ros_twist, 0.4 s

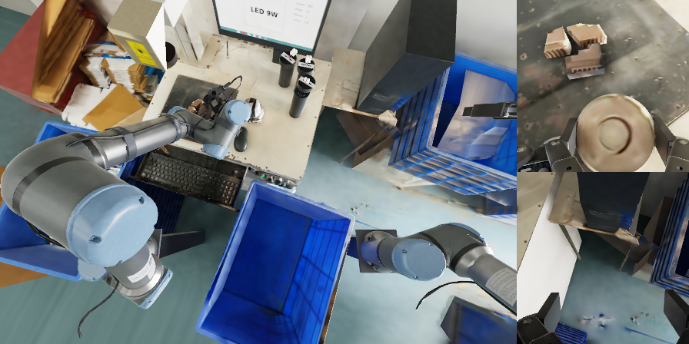R 366 -543 421, 48 -1 -88, -2 -100 1, 87. L 561 174 64, 44 37 -82, 65 -76 0, 68. Camera 102 0 868, 24 0 -97, 0 -100 0

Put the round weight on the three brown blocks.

right_twist: {linear: {x: 0.000, y: 0.000, z: 0.000}, angular: {x: 0.00, y: 0.00, z: 0.00}}
right_gripper: {position: 0.087}
left_twist: {linear: {x: 0.030, y: 0.053, z: 0.001}, angular: {x: 0.00, y: 0.00, z: 0.00}}
left_gripper: {position: 0.027}
